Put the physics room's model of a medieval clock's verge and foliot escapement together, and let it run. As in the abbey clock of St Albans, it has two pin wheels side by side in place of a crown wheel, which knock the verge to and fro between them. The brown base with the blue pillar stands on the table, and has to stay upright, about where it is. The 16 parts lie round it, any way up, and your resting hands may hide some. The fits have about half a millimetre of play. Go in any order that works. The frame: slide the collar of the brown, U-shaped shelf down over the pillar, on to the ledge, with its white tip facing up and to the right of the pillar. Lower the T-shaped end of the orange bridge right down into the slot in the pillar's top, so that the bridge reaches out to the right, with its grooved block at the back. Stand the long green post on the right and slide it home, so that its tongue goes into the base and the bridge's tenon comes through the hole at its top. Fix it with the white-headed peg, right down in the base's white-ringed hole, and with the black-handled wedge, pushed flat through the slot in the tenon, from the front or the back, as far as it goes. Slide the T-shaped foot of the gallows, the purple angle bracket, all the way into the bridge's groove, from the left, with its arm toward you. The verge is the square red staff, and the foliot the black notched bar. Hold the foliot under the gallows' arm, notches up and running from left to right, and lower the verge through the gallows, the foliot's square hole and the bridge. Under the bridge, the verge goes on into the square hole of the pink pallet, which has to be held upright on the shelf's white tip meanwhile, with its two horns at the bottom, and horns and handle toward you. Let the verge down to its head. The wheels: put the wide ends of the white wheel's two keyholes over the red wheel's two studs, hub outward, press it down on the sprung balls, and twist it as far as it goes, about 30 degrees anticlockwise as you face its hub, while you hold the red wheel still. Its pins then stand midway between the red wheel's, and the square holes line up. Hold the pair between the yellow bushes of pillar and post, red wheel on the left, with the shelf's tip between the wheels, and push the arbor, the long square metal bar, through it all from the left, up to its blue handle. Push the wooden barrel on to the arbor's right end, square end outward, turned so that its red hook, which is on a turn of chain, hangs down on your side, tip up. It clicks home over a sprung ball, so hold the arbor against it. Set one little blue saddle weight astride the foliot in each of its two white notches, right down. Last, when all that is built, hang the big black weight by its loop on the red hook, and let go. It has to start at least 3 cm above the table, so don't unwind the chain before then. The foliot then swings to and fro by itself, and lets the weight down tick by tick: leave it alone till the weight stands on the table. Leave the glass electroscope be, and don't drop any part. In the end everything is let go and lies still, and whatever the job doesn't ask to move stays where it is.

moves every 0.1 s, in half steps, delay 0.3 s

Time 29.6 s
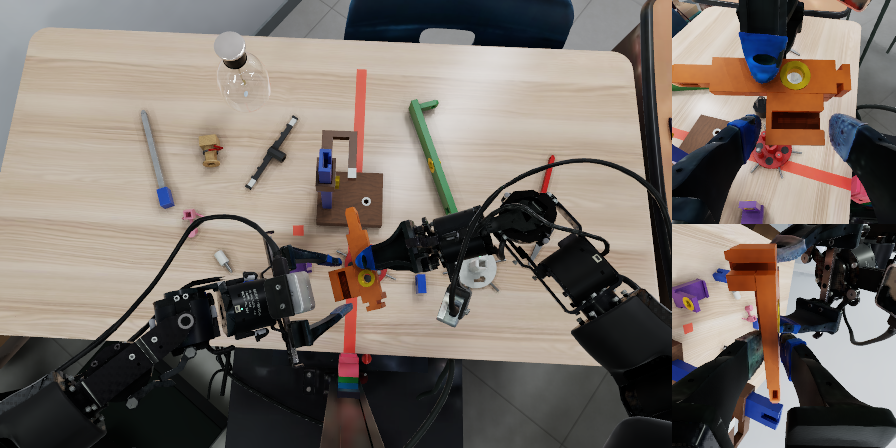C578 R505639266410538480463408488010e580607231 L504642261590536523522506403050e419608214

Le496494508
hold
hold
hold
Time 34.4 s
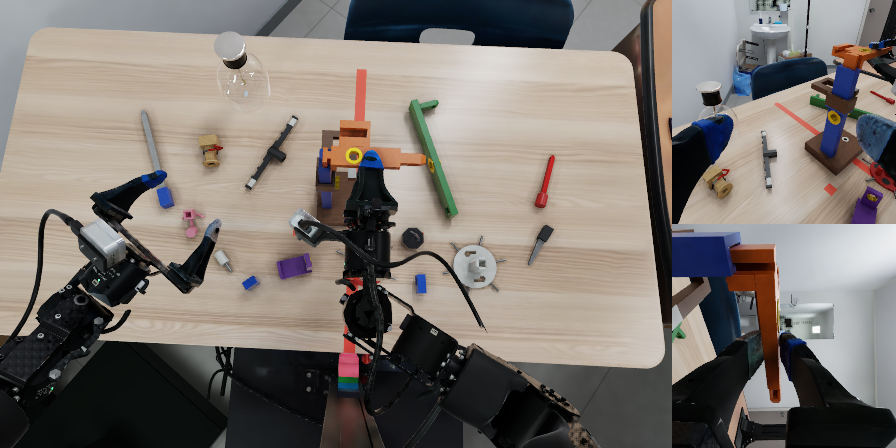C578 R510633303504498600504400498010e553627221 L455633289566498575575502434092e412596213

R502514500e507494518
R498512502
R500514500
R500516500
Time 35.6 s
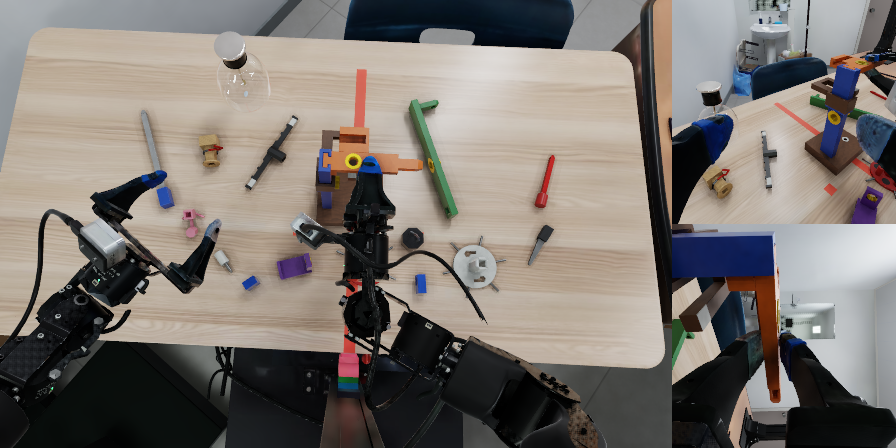C578 R510638303504498600504400498010e554626224 L455633289566498575575502434092e412596213

R500500500500500500514
hold
R500498500502500500506
R498496498
R498496498502500500505
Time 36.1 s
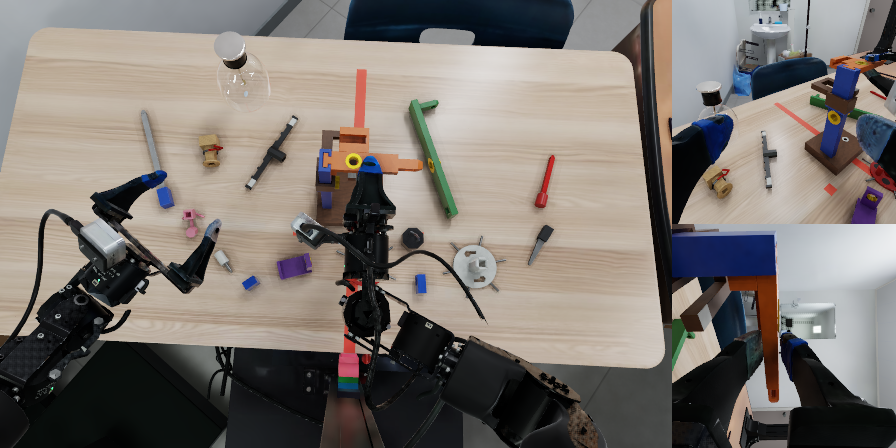C578 R510638303504498600504400498016e554626224 L455633289566498575575502434092e412596213

R498496498502500500507
R498496498502498500505
hold
hold
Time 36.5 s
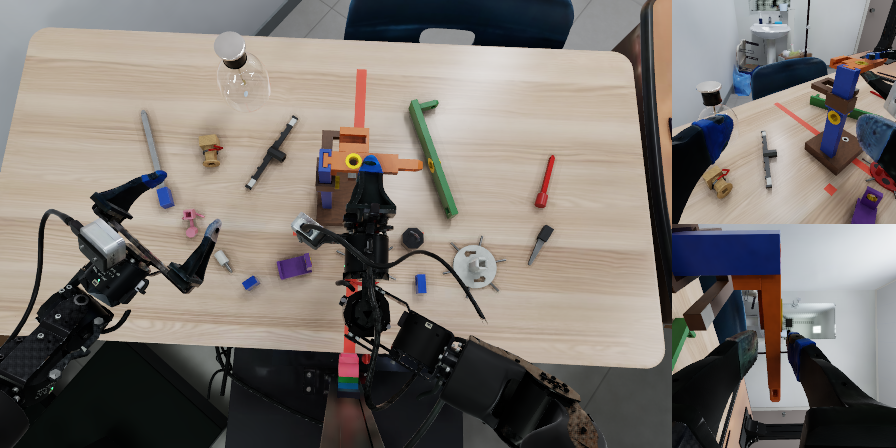C578 R510638303504498600503400498023e554626224 L455633289566498575575502434092e412596213

hold
R497498490
R497498480
R498502456
R499508436496500502500
R525526437493502522500
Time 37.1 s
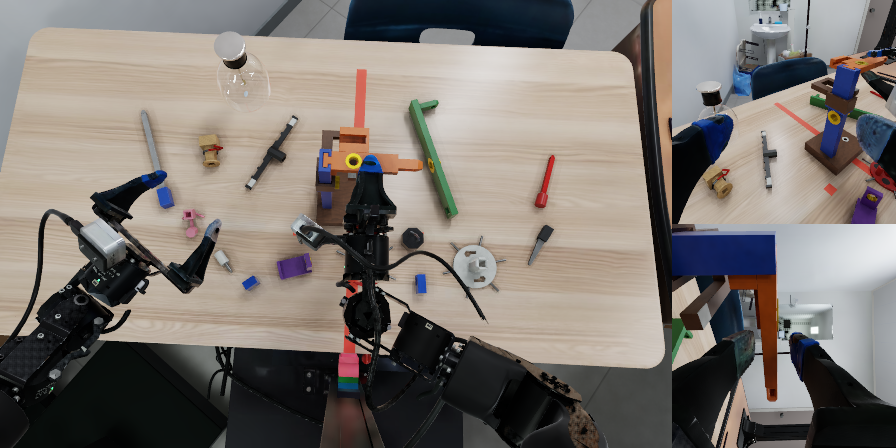C578 R510637302503497600503400497025e554626223 L455633289566498575575502434092e412596213

R551540447492504540500
R580554458491508553505
R592558465491508561505
R595560473489510561505
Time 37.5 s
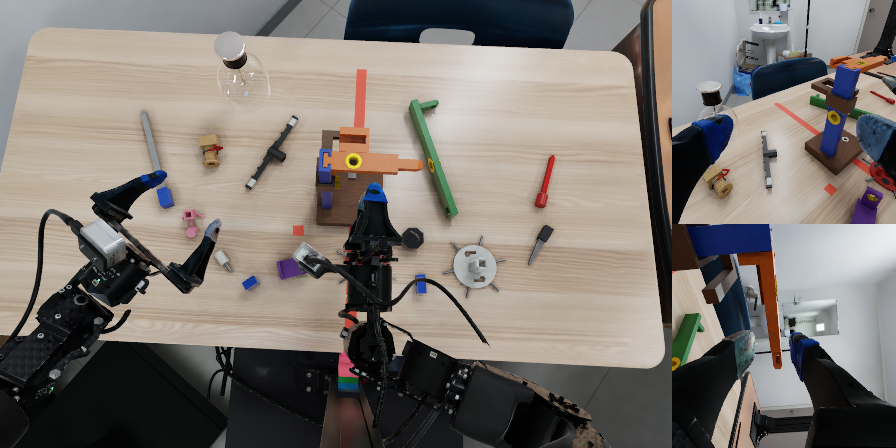C578 R512639292504498600514401497025e557626217 L455633289566498575575502434092e412596213

R595562477483512561500
R593572487473516563500
R584568502469516558500e504488466
R558556529467506550500e502498494
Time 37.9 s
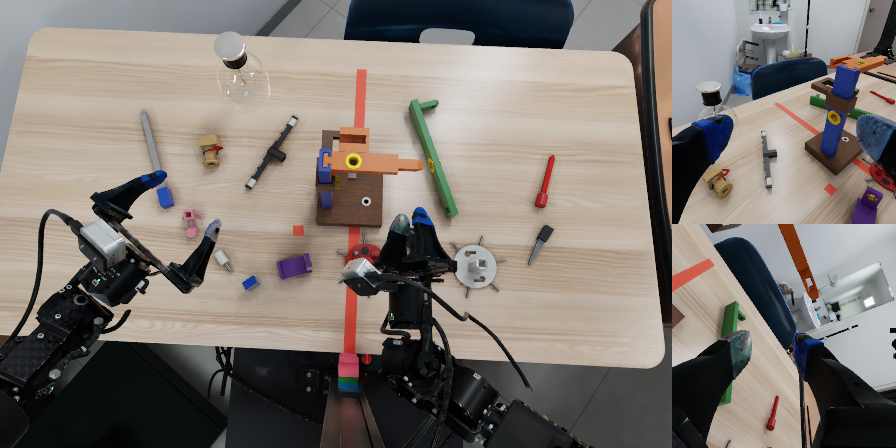C578 R527649287505507600554416503031e563624205 L455633289566498575575502434092e412596213

R554556541461508550500
R537550558458506548500
R534544574458504542500
R530538581458502538500
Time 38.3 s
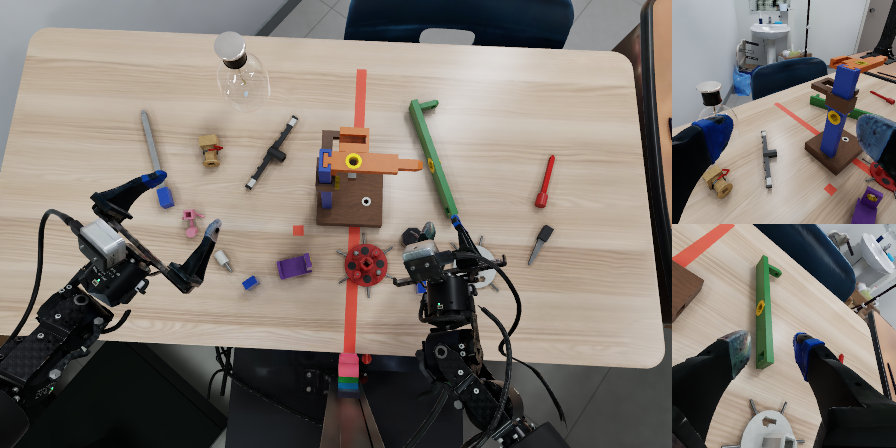C578 R540664289504534594584448516032e563623198 L455633289566498575575502434092e412596213

R530536579460502536500
R523526567469504530505
R517518555475504525505
R506508532487502515500
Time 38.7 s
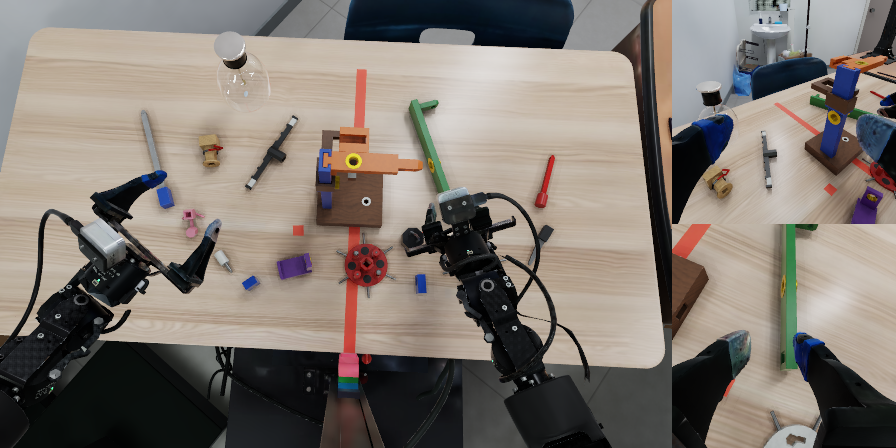C578 R544676300488563577595484527032e564624210 L455633289566498575575502434092e412596213

R505498518
R498498506
hold
hold
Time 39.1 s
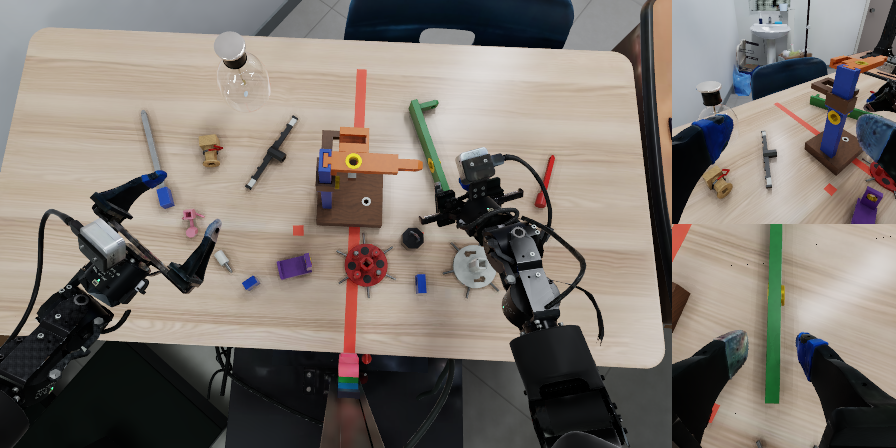C578 R547679308480571567596501527036e563623222 L455633289566498575575502434092e412596213

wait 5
R496516508
R495528512
R495528510
R492524508
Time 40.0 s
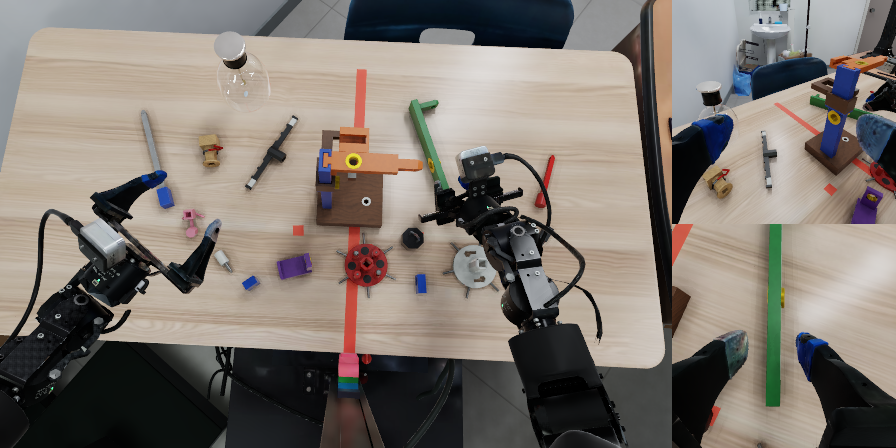C578 R547680309480571568597502526036e562623223 L455633289566498575575502434092e412596213

R494520508
R494518508
R494516506500496500500
R494514506
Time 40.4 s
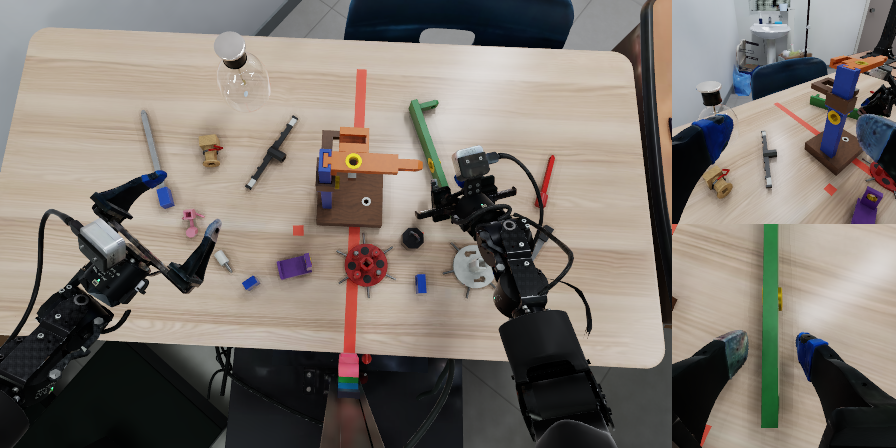C578 R547685311480571568597502526036e559623227 L455633289566498575575502434092e412596213

R496516504
R496514506
R496512504
R496506502500498498464
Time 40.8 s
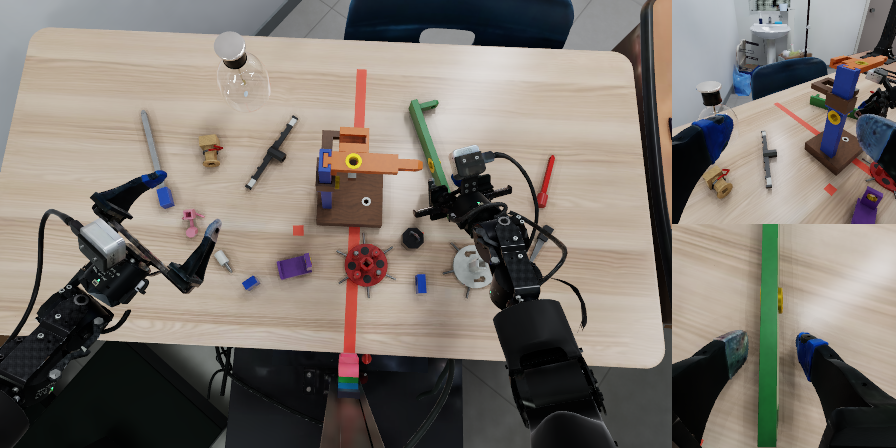C578 R546687313480571568596503526036e558623230 L455633289566498575575502434092e412596213

R496502500500498500464
R498502498500498500478
R500502498500500498490
R500502498500500498490
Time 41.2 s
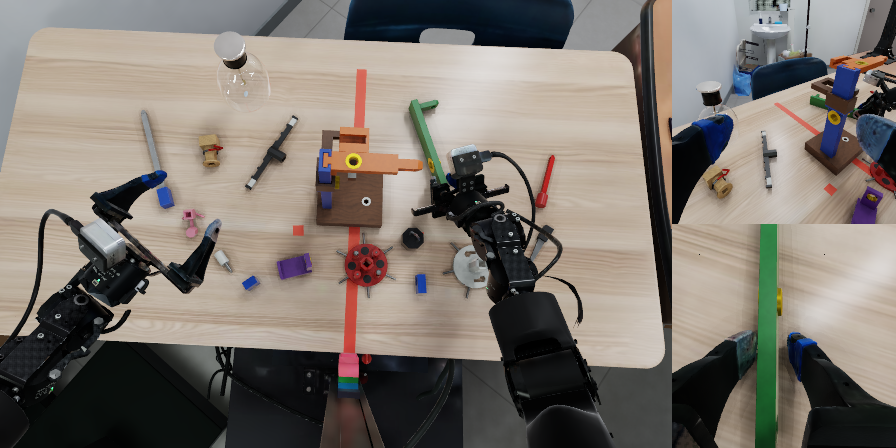C578 R546689313479571567596503526017e556623232 L455633289566498575575502434092e412596213

R498502498500498498490
hold
hold
hold
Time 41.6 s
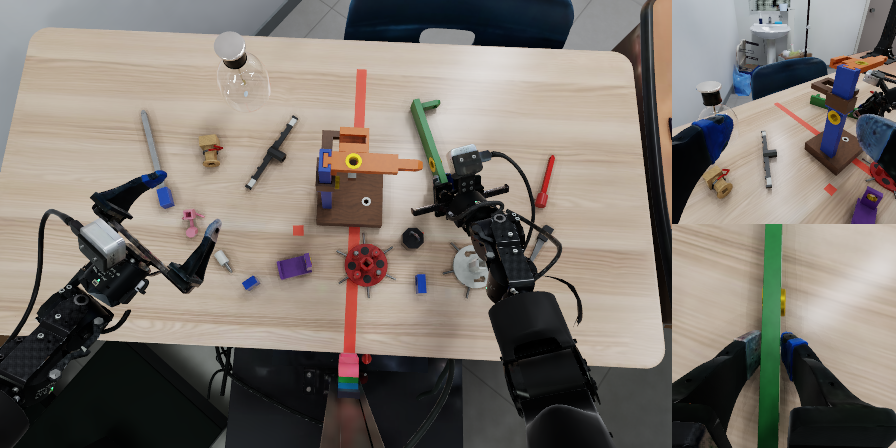C578 R546689314480571568596503526012e556622233 L455633289566498575575502434092e412596213

hold
R504476494 L526494497490508503500
R507452490500502500490 L550490493480518505500
R507438480510492497490 L581476488468532508494
R509432474516482491490 L598470489462538510494
